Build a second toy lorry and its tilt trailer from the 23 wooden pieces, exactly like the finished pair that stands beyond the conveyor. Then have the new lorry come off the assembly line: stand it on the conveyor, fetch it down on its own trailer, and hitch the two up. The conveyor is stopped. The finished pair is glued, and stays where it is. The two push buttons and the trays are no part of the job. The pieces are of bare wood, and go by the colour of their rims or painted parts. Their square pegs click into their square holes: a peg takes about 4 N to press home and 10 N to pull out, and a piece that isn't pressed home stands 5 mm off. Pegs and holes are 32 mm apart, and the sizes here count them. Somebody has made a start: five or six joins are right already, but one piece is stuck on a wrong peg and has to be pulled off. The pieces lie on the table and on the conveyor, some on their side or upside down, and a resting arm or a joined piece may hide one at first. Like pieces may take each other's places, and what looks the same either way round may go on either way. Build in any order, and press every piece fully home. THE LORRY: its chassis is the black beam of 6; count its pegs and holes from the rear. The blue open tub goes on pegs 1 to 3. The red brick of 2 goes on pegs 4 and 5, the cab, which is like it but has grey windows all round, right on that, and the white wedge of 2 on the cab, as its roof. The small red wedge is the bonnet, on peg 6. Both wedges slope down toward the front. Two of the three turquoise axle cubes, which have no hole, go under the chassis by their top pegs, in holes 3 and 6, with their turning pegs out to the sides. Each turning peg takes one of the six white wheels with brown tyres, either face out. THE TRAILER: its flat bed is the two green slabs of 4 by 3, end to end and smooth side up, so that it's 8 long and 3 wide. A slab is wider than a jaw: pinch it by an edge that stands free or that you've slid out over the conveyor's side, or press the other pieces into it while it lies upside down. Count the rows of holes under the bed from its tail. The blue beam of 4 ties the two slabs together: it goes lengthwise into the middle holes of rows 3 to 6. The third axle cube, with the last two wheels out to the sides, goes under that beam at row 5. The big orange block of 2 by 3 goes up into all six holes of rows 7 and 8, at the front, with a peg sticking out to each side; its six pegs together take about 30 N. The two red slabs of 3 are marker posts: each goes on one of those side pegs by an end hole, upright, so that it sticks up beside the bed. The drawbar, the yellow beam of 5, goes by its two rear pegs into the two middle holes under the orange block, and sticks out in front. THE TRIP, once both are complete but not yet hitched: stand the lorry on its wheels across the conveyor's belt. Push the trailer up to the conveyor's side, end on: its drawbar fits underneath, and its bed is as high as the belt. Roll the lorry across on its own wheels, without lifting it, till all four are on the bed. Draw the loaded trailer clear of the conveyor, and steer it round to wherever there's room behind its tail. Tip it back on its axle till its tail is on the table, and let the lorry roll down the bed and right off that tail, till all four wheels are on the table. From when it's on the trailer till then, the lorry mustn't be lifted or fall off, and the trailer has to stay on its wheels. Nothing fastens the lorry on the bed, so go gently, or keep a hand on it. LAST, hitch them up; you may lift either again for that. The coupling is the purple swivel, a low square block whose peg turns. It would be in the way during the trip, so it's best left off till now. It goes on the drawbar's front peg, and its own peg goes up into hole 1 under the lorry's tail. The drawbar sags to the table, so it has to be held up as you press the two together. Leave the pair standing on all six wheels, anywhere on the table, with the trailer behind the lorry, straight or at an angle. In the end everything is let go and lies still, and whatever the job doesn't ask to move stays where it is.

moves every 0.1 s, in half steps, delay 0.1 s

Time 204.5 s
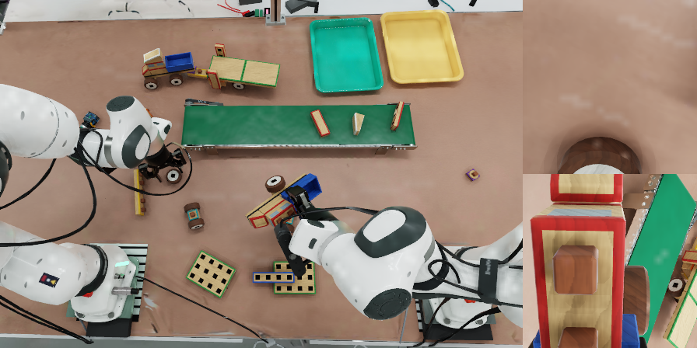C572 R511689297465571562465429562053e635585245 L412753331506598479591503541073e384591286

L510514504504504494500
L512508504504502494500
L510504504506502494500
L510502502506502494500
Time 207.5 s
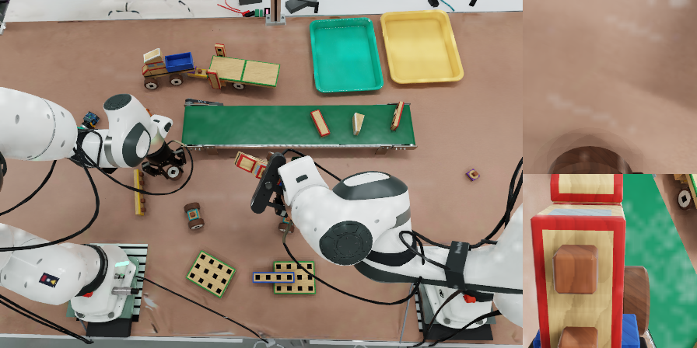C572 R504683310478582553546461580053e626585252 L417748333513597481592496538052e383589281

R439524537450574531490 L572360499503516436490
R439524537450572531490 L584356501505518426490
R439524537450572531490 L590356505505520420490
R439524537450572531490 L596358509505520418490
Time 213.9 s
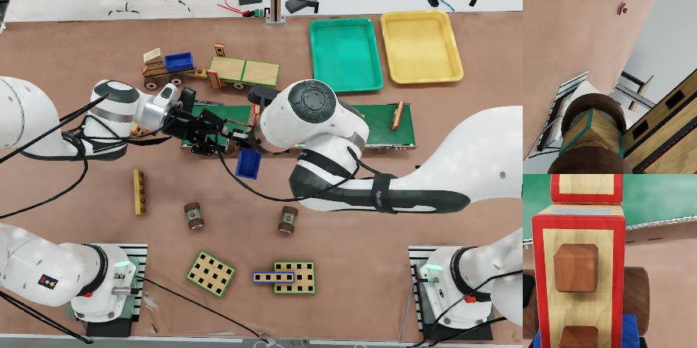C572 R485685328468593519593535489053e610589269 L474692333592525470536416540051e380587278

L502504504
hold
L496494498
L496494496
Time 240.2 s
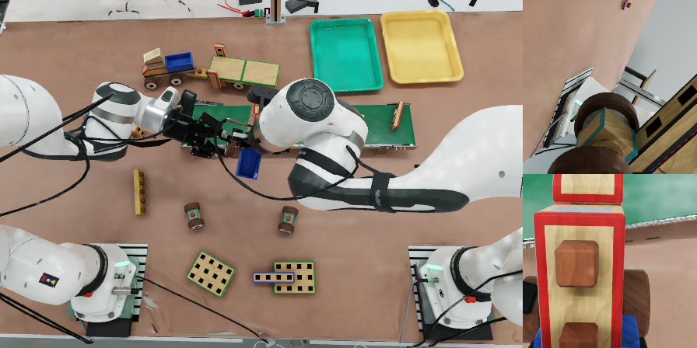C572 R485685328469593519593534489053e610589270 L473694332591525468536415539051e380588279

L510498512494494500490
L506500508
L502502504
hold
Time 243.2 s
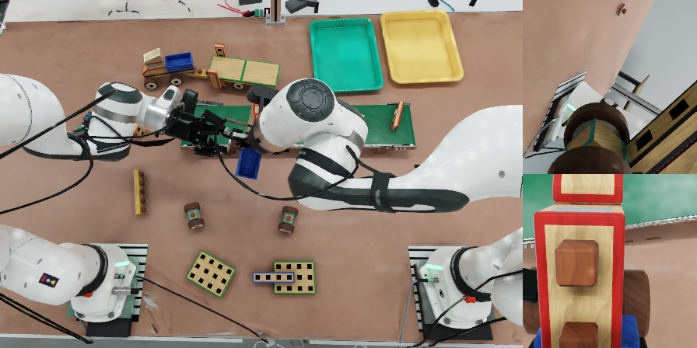C572 R485685328469593519593534489053e610589270 L474693334592524470535416542051e381588280

L498500496
L498502496
L498502496
L498502496
L498502496
hold
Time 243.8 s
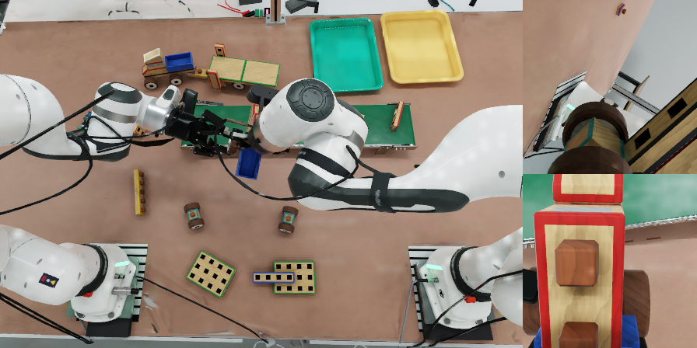C572 R485685328469593519593534489053e610589270 L474693333592524470535416542051e381588280

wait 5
L504502500
L510504500
L514506498
L516506496
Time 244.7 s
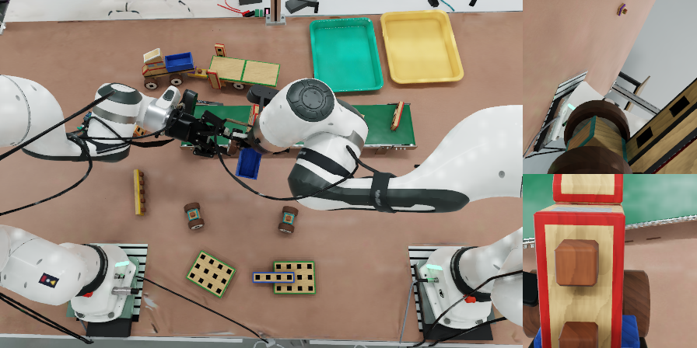C572 R485685328469593519593534489053e610589270 L474693333592524470535416542051e381588279

L512506498
L510504500
R496496500 L508504500
R496496500 L508504500
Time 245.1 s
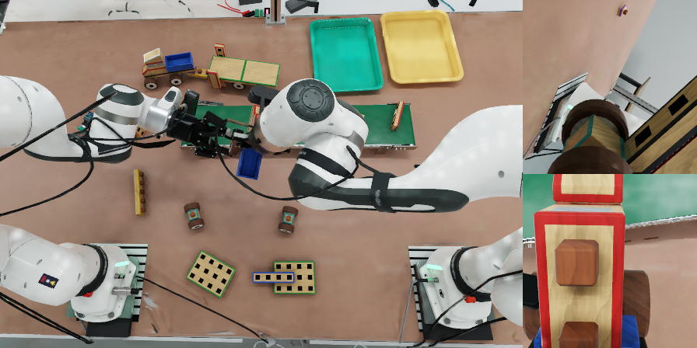C572 R486686328469593519594533489053e610589270 L476693333592524470535417542051e381588279

R496496500 L508504500
R496496500 L508504500
R496496500 L508504500
R496496500 L506504500
R496496500 L506504500
R494496500 L506504500
R494496500 L506504500
R494496500 L506504500
R494496500 L506504500
R494496500 L506504500
R494496500 L506504500
R494496500 L504504500
R494496500 L502504502
R494496500 L498502502
R494496500 L490500504
R494496500 L482498506
R494496500 L466492508508502498490
R494496500 L450486511514504496490
R494498500 L432476513524510496490
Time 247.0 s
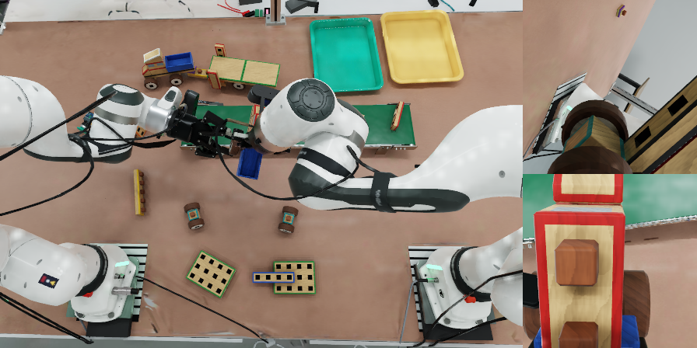C572 R486685328469593519594534489053e610589270 L475693333593524471535416541051e381588279

L416470513534514496490
R504506500 L410462511536516496490
R512514500 L410458511538516497490
R514518500 L424462505530512496490
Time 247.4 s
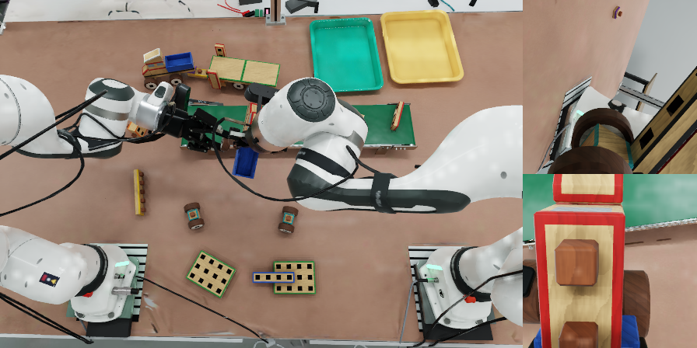C572 R483683328466592520593536490053e610589269 L469692336592527470535410527051e379587278

R514518500 L436468501524510496490
R512516502 L448478493514508498490
R508512502 L456486489508508500490
R504508502 L458490487504506500490
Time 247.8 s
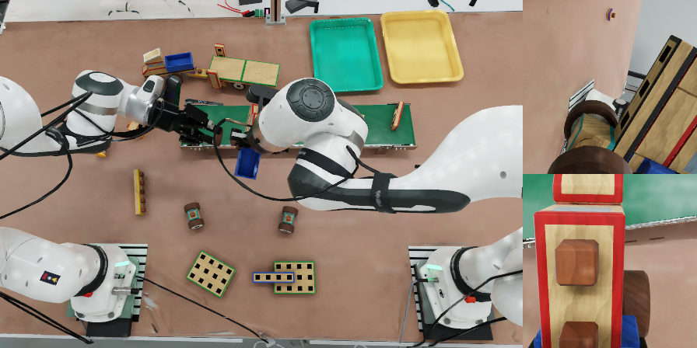C572 R485684328468593519593534489053e610589269 L464688338591528471534408517051e377586275

L460490489504506500490
L460490489504506500490
L460490489504506500490
L464490494
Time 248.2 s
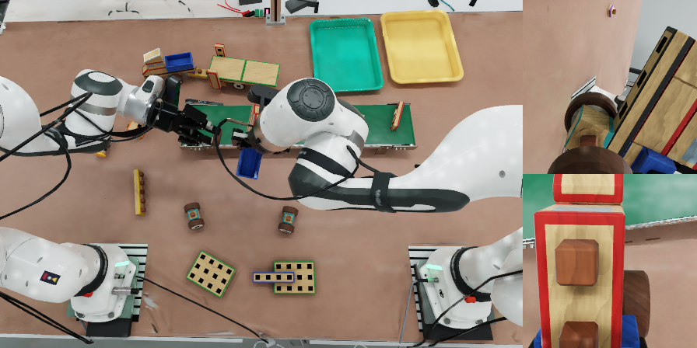C572 R485685328469593519594534489053e610589270 L463688337591528470534407516051e376586274

L476492494
L488494494
L498498494
L504502496
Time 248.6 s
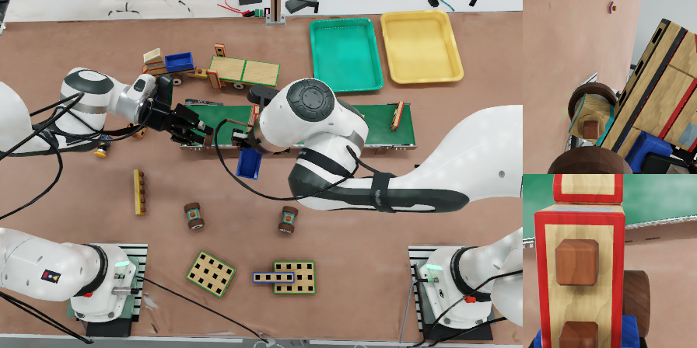C572 R485685328469593519594534489053e610589270 L459687336591529469534407514051e375586273

L504504500
L504504500
L504504502
L504504502
L504504502
L504504502
L504504502
L504504502
L504504502
L502504504
L506504504496498502490
L508506502492496502490
L518510500482494502490
L528514500472490504490
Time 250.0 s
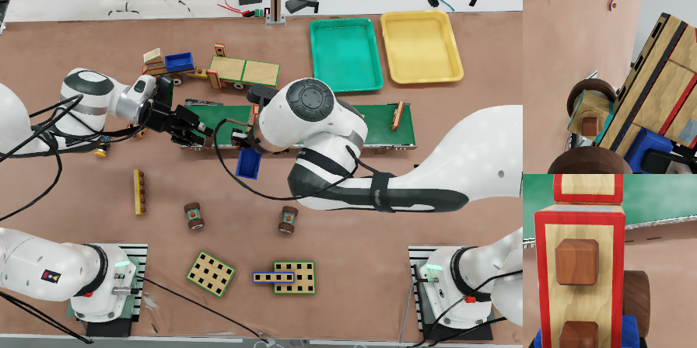C572 R485685328469593519593534489053e609589270 L459687335590529468534407514051e375585272

L538518499462484503490
L548520501456480503490
L552522503452480505490
L552524503450480505490
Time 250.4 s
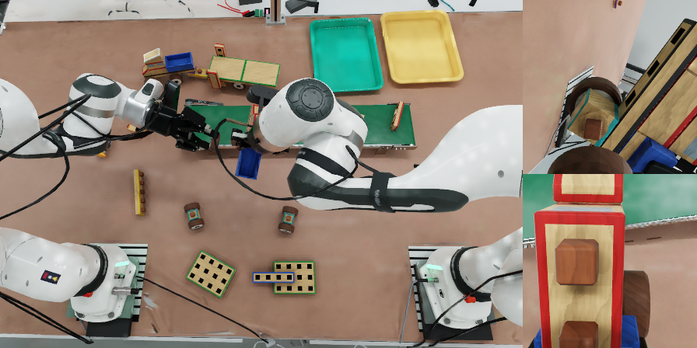C572 R485685328469593519593534489053e609589270 L464689334591526468536411530051e377586275

L548522505456480505490
L544520509462482503490
L536516510472484504490
L532512512480488502490
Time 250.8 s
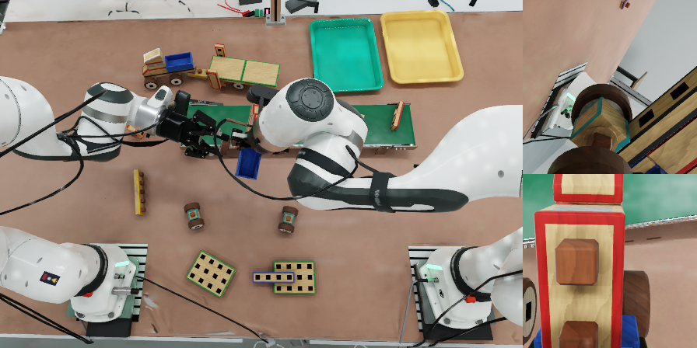C572 R485685328469593519593534489053e609589270 L470692332592522469535420548051e379587278

L528508514486490502490
L526504516490490500490
L522502518492490500490
L520502518492492500490
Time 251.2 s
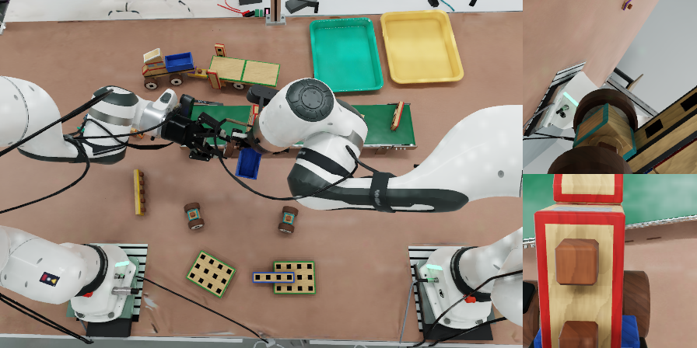C572 R485685328469593519593534489053e609589270 L472693331593521469535422552051e380588280

L516502518492492500490
L516502518492492500490
L514502518492492500490
L514502518492492500490
L512502516494494502490
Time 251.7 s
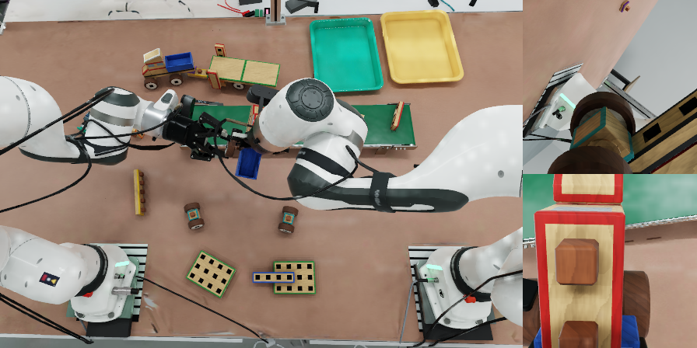C572 R485685328469593519593534489053e609589270 L473693332593521471534423554051e380588280

L510502512
L506500508
L502498504
hold
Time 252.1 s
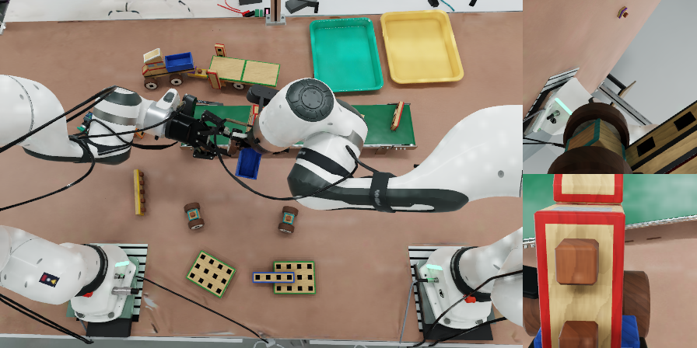C572 R485685328469593519593534489053e609589270 L474693333594521472533424556051e381588281

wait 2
L502502498
L506504496
L510504496
L514504494
L512504494
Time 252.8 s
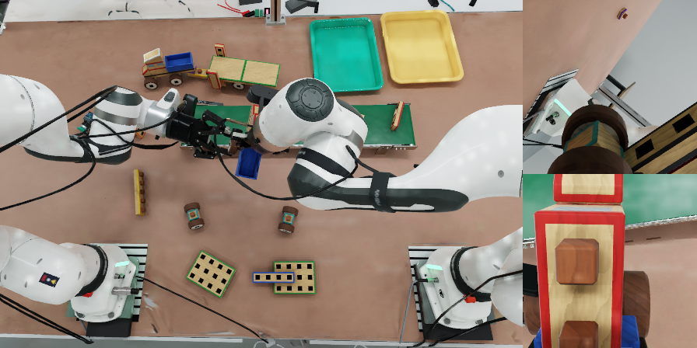C572 R485685328469593519593534489053e609589270 L475694334594521472533424556051e381588281

L512504492
L512502492
L510502492
L510502492
L510502492
L510502492
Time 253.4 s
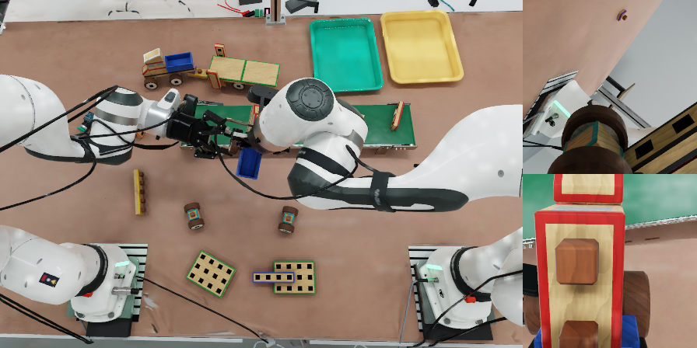C572 R485685328469593519594533489053e609589270 L475694334594521473533425557051e381588281

R496496500 L508502494
R494494500 L506502496
R494492502 L504502498
R494492502 L502502498
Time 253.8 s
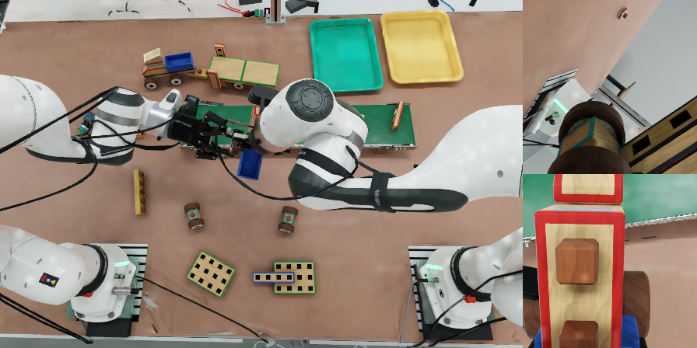C572 R486686328470593518594533489053e609589270 L476694333594521472533425557051e381588281

R494492502 L502502498
R494492502 L502502498
R494492502 L502502498
R494492502 L502502498
R494492502 L502502498
R494492502 L502502498
R494492502 L502502498
R494492502 L502502498
R494492502 L500502498
R494492502 L498502500
R494492502 L492500500
R494492502 L484496502
R494492502 L472492504508504498490
R494492502 L460488505514506498490
R494492500 L446482507526510496490
R496496500 L436474507536514496490
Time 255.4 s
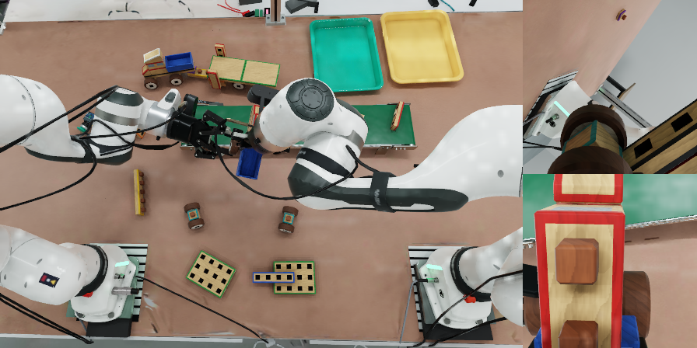C572 R485685328469593519593534489053e609589270 L475694334594521473533423554051e381588281

L426468507546518495490
R506506498 L418462507552520495490
R514514498 L418458503550518495490
R520520500 L420456501546518495490
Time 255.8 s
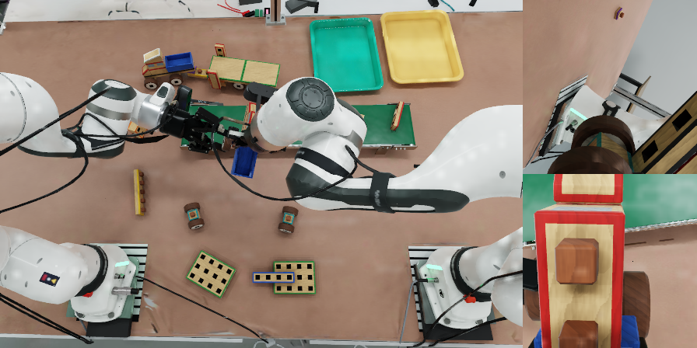C572 R483682328466592520593536490053e609589270 L470693336592525471535413535051e379588279

R520520500 L428462495536514496490
R518520500 L438466493526512496490
R514514502 L448474489518508498490
R510508504 L454480487510506498490
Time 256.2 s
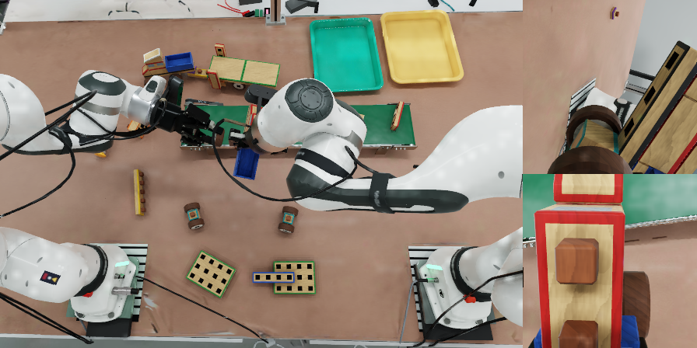C572 R484684327468593519593534489053e609589270 L465689338591528470535408519051e377587276

R506502504 L456482487508504498490
R504498504 L456484487506504498490
L456484487506504500490
L456484487504504500490
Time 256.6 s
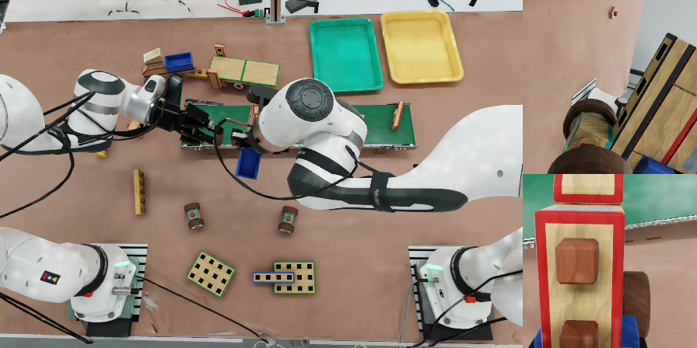C572 R485685328469593519593534489053e609589270 L465689338591529470535408517051e377586276

L460484487
L472488488
L486494488
L498498490
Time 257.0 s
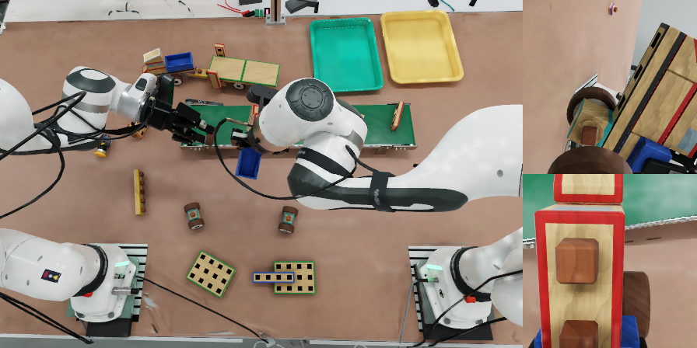C572 R485685328469593519593534489053e609589270 L459687337591529469535407515051e375586274

L504502494
L504504498
L506504502
L506504502
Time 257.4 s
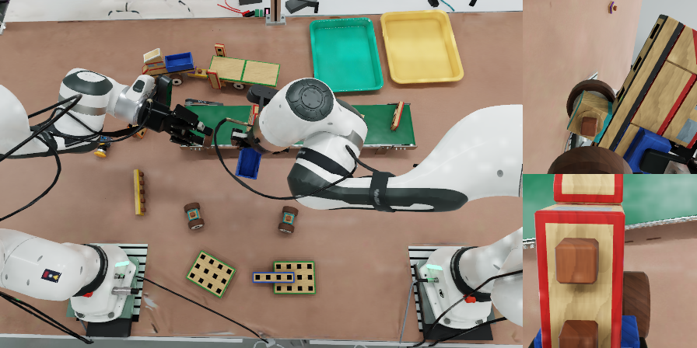C572 R485685328469593519593534489053e609589270 L459687336591529469535407515051e375585272

L506504502
L506504502
L504504504
L504504504
L504504506
L504504506
L506506504498498500490
L510508504496498500490
L518512504488496502490
L528516502480492502490
L540522503468488504490
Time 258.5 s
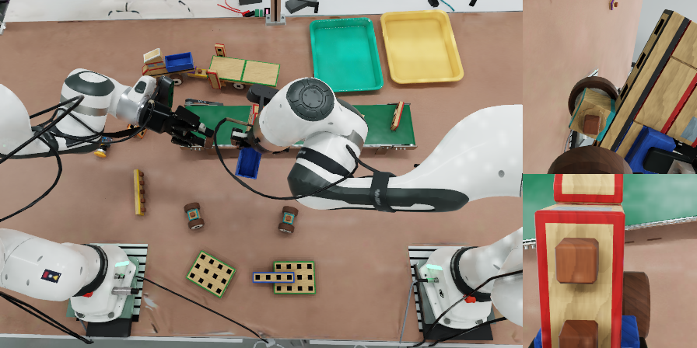C572 R485685328468593519593534489053e609589270 L460687335590529468535408516051e375585272

L550524503462484503490
L554526505460482503490
L554526505460482503490
L548522507464484504490
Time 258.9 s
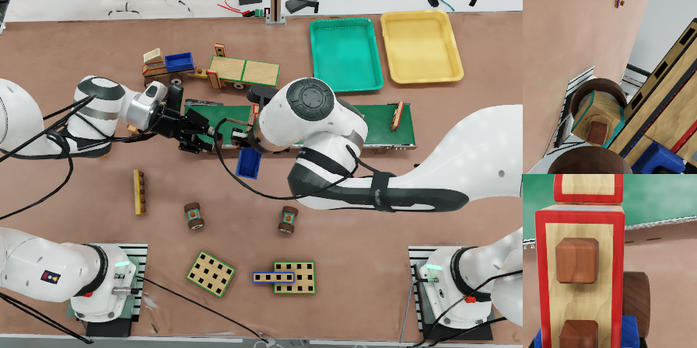C572 R485685328469593519593534489053e609589270 L465690333591526468536412531051e377586275

L542518509470486504490
L534512512478488502490
L530508516486490500490
L528504518490492500490
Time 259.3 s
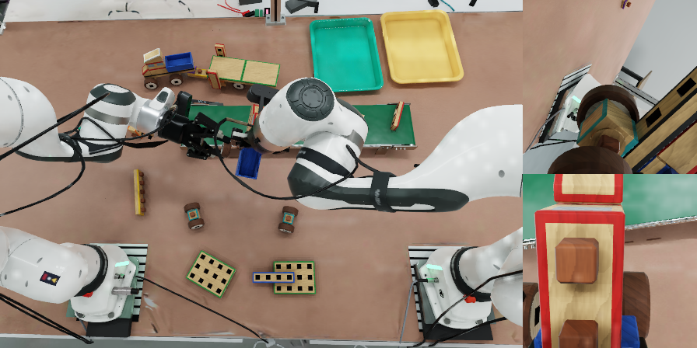C572 R485685328469593519593534489053e609589270 L470693331592524468536417542051e379587278

L526504520492492500490
L522502520492492500490
L520502518492494500490
L516502518492494500490
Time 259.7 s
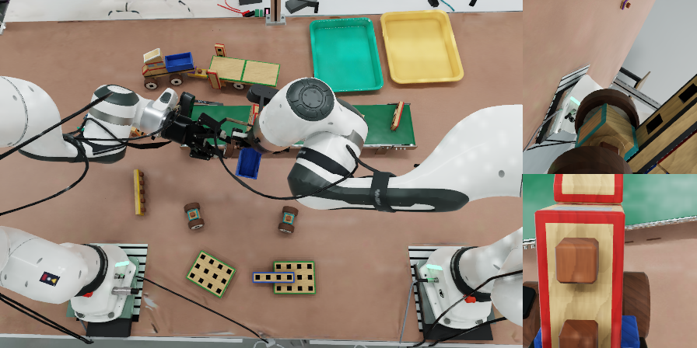C572 R485685328469593519593534489053e609589270 L472693331592523469536417543051e380588279

L516502518492494500490
L514502518494494500490
L514500518494494500490
L512502514494494500490
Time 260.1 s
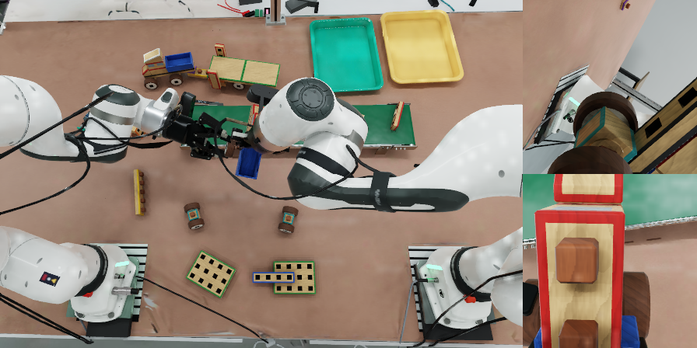C572 R485685328469593519593534489053e609589270 L473693332592523469535418544051e380588280

L508502510
L504502506
hold
hold
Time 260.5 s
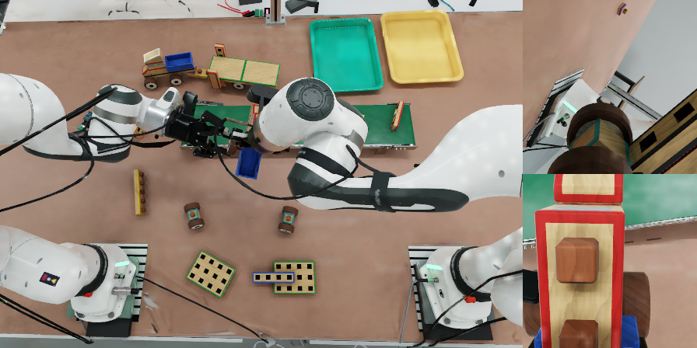C572 R485685328469593519593534489053e609589270 L474694333593522470534419547051e381588281

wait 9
L496496498
L494496498
L492494500
L490492498
L488492498
L490492498
L492492498
L494492496
L498492496
L498492496
L498494496
L498494496
L498494496
L498494496
L498494496
L498494496
L498494496
L498494496
L498494496
L498496496
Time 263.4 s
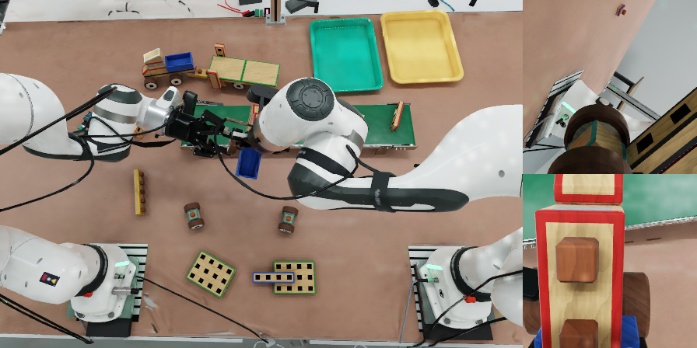C572 R485685328469593519593534489053e609589270 L474693334593522471534419547051e381588281

L498498494
L498500494
L498502494
L498502496
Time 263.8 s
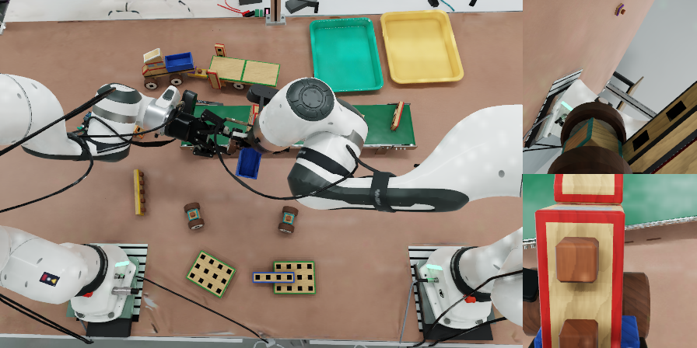C572 R485685328469593519593534489053e609589270 L474693334593522471534419547051e381588280

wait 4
L504502500
L510506500
L514506498
L518508498
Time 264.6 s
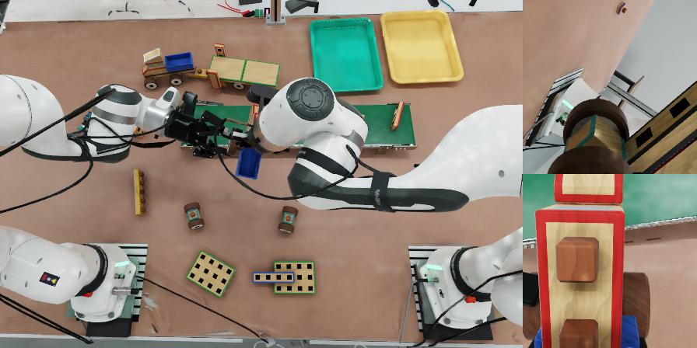C572 R485685328469593519593534489053e609589270 L474693333593522470534419547051e381588280

L514508500
L512508502
L508508502
R496498500 L508508502
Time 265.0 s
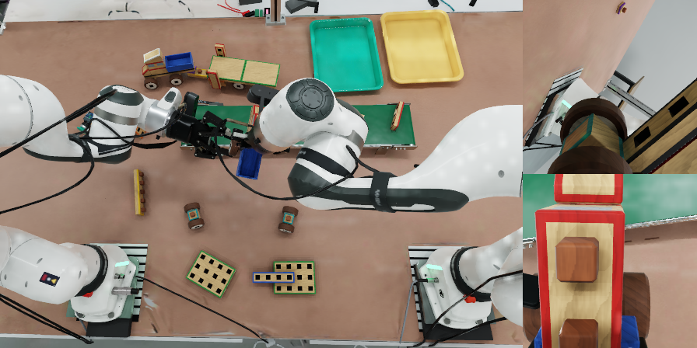C572 R485685328469593519594533489053e609589270 L475693332593522470534419547051e381588280

R496498500 L508508502
R496498500 L508508502
R496498500 L508508502
R496498500 L508506502
R496496500 L506506500
R496496500 L506506500
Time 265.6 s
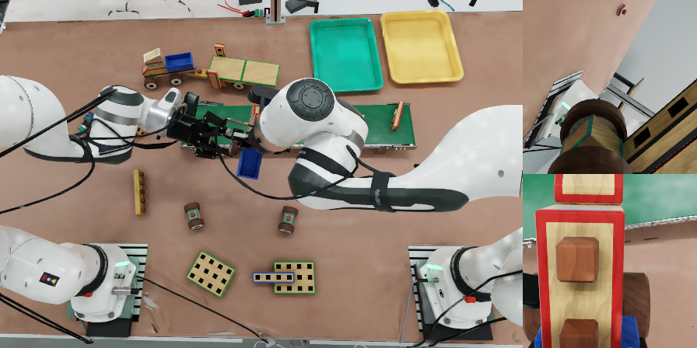C572 R486686328469593519594533489053e609589270 L476693333593523471534419547051e381588280

R494496500 L506504500
R494494500 L506504500
R494494500 L504504500
R494494500 L504504500
R494494500 L504504502
R494494500 L504504502
R492494500 L504502500
R492494500 L504502500
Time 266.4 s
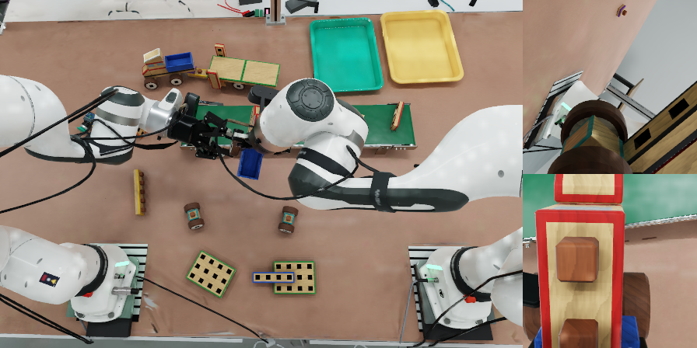C572 R486686328470593518594533489053e610589270 L476694333593522471534419548051e381588280

R492494500 L504500500
R492494500 L504500500
R492494500 L504500500
R492494500 L504500500
R492494500 L504500500
R494494500 L504500500
R492494500 L504500500
R492494500 L504500500
R492494500 L504500500
R492494502 L504500500
R492494502 L502500500
R492494500 L498498502
R492494500 L490496504
R492496500 L482494506
R494496502 L466486508510504498490
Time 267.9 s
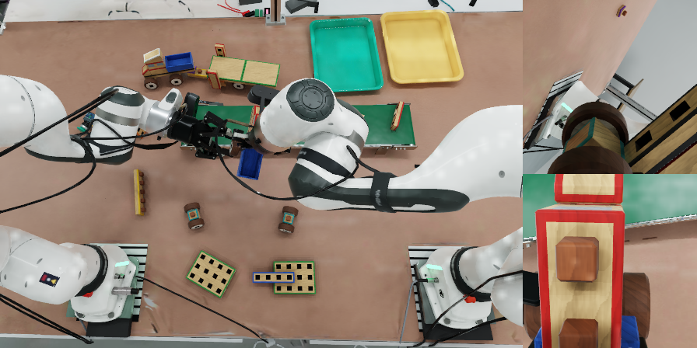C572 R486685328469593519594533489053e610589270 L476694333593522471534419548051e381588280

R494496502 L452482509518506498490
L434474511530512498490
L420466511540516499490
R506510500 L416456511544518497490
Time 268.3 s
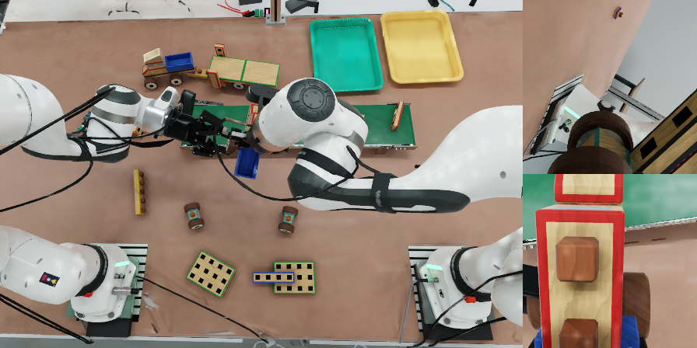C572 R484683328467592519593535490053e610589269 L472694334593523471534415540051e380588280

R516518502 L414450511544516497490
R518522502 L424454505536514496490
R518522502 L434460501528510498490
R516520504 L448470493516508500490
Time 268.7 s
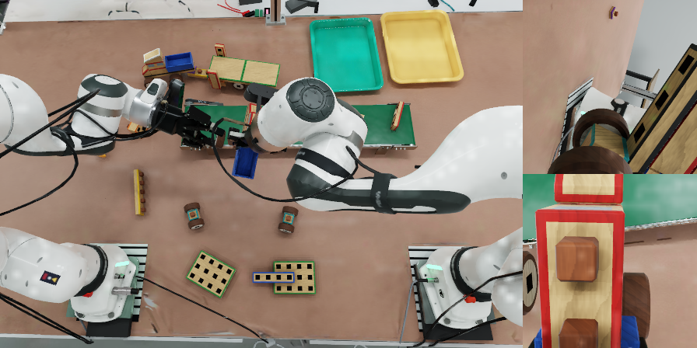C572 R483683327467592519593535490053e610589269 L465690337592527470534408521051e378587277

R510514504 L458478489510506502490
R504508502 L462482487506506502490
L462482487504504502490
L462482487504504502490
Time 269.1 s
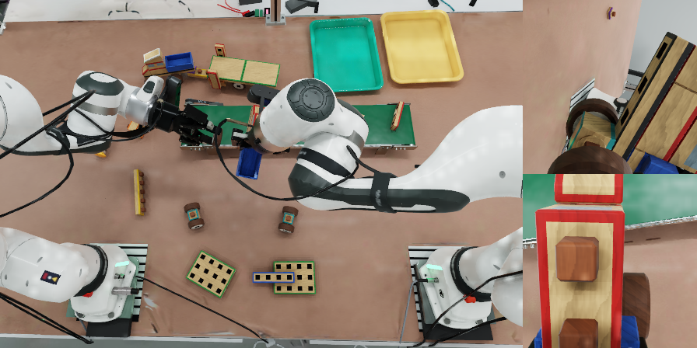C572 R485685328469593519593534489053e610589269 L464689338591528470534407516051e377586276

L462482489
L466482492
L474486492
L486492490
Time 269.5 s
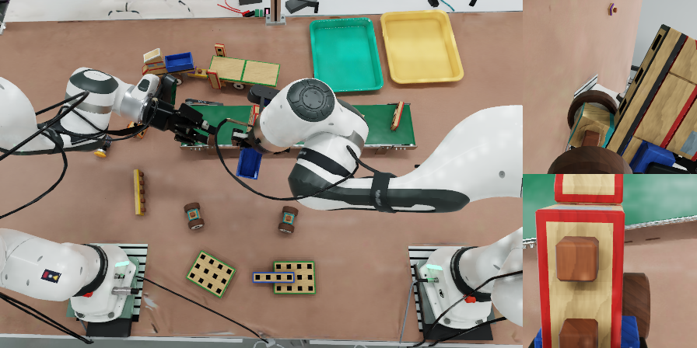C572 R485685328469593519594534489053e610589269 L460687337591529469534407514051e376586274

L496498492
L502502494
L504504500
L504504502
